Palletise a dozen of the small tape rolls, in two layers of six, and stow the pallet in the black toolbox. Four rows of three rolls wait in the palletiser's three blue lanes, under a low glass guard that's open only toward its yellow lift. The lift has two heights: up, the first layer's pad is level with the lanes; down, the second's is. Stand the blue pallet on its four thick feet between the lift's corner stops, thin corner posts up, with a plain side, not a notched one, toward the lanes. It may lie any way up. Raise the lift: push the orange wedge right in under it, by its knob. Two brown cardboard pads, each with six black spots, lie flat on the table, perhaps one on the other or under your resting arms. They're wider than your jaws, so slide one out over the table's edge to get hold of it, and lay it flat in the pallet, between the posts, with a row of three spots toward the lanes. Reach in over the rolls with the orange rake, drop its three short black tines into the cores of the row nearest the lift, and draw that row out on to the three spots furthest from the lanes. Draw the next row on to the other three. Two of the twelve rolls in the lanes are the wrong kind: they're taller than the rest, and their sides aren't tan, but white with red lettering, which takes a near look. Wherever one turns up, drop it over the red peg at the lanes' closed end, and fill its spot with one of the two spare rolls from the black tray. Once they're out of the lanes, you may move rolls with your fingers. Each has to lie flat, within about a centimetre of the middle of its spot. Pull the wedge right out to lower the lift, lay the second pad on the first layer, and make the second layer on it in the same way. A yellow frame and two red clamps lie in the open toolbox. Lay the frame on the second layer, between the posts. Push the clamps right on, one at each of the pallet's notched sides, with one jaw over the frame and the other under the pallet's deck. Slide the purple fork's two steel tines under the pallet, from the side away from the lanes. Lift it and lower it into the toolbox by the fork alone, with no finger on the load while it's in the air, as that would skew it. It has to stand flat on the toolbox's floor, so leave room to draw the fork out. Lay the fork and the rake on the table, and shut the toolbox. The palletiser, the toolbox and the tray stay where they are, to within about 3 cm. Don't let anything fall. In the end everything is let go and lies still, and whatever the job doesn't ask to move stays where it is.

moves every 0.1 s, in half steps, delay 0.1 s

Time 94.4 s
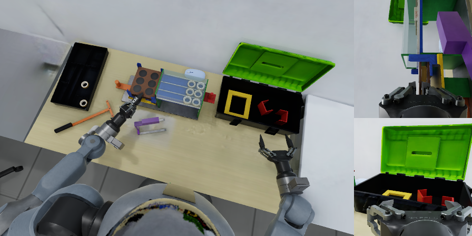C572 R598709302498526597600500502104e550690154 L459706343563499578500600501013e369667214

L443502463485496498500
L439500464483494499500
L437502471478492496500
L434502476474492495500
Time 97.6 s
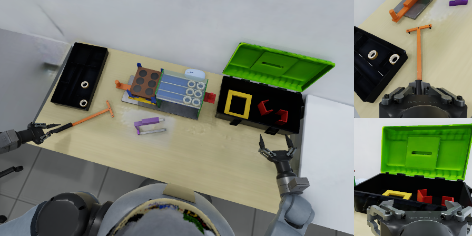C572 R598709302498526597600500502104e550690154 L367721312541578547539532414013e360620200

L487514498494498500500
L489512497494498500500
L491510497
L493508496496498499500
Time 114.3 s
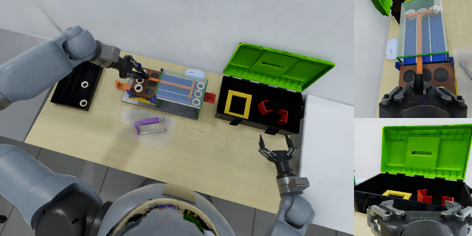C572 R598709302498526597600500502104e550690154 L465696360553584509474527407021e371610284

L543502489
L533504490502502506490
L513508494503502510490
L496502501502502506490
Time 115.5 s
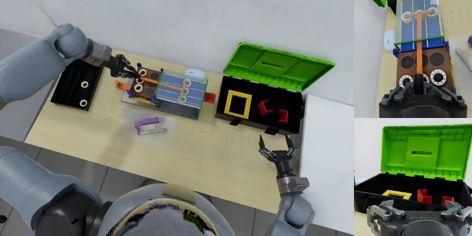C572 R598709302498526597600500502104e550690154 L453697362550586509471526408021e369610281

L455500516502496501490
L440498516
L425500520
L425500522
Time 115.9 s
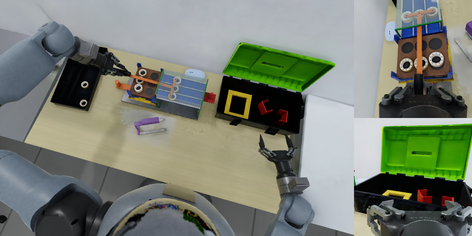C572 R598709302498526597600500502104e550690154 L440697365549586510472527408021e366612278

L455500516
L453500516
L440500516
L429502521
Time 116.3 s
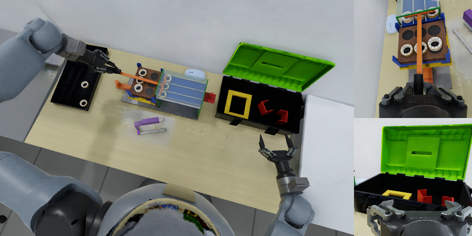C572 R598709302498526597600500502104e550690154 L431696368549586510472527408021e366612276

L431502521
L448502515
L462502511
L488500502498500499490
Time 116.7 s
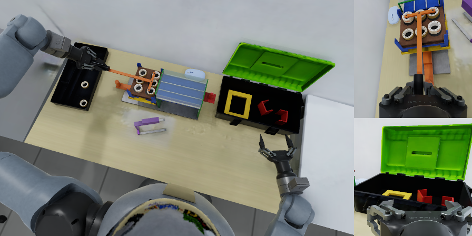C572 R598709302498526597600500502104e550690154 L419696371549586511473527408021e366613276

L504498499497500497490
L504458499498500494490
L494418500498498492490
L455408509502492499490
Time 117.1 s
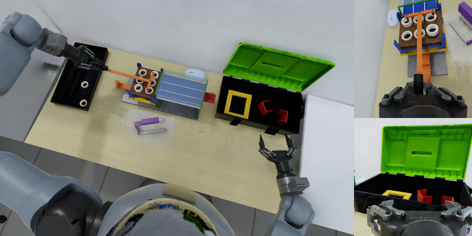C572 R598709302498526597600500502104e550690154 L419691370552585508473525407021e365612276

L419426508505488509490
L416448504503486511490
L430460504503488510490
L438470502502490508490
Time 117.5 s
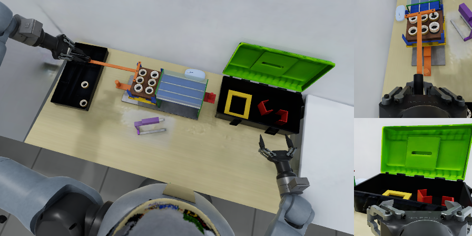C572 R598709302498526597600500502104e550690154 L405678371546588513479525406021e363612271

L452478502504492505490
L461482501504494505490
L463482501502494506490e498488492
L467482501501494504490e498484494
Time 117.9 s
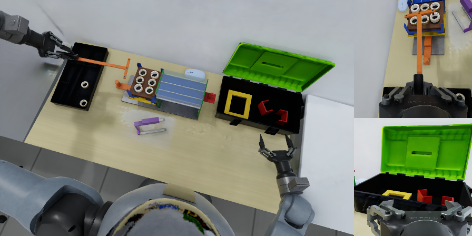C572 R598709302498526597600500502104e550690154 L395674371541590517482526405021e362613268

L471484502501496504490
L478488502501496504490
L482492501
L485494500
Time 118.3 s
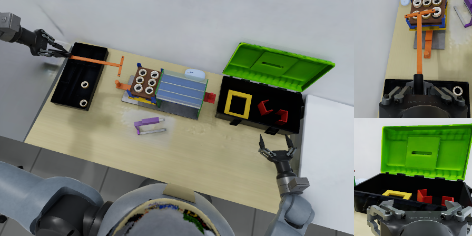C572 R598709302498526597600500502104e550690154 L390672371538591519485526405021e361611267

L485496500501498502490
L485494500
L489494499
L488494502501498502490
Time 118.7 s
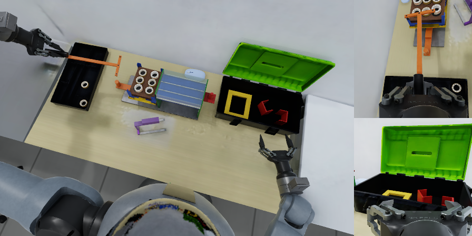C572 R598709302498526597600500502104e550690154 L387671371536591519485526405021e361611267

L490494501e501488496
L496496501e501488496
L499496502
hold
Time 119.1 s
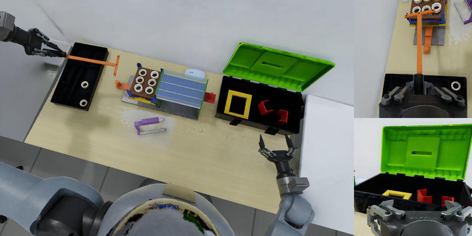C572 R598709302498526597600500502104e550690154 L386671371535591519486526404021e361610266

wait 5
L498516488499498498490
L499530475501498496490
L498548459498500494490
L501554456498502494490
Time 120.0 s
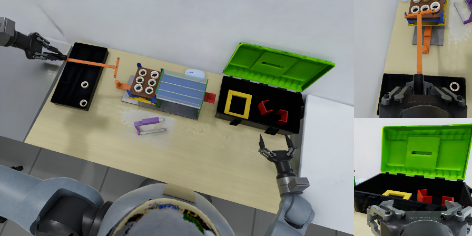C572 R598709302498526597600500502104e550690154 L385674368537591520487526404021e359614263

L503556453500500494490
L503536470
L504534472500502494490
L502544464500502494490
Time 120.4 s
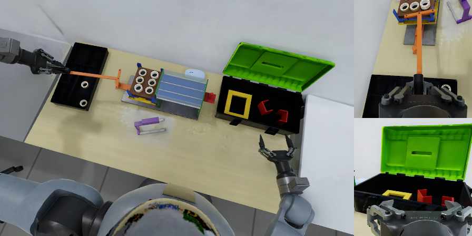C572 R598709302498526597600500502104e550690154 L385684360541589520488527404021e357624255

L498560451498498492490
L503536468
L502534470499502496490
L501546462501502496490
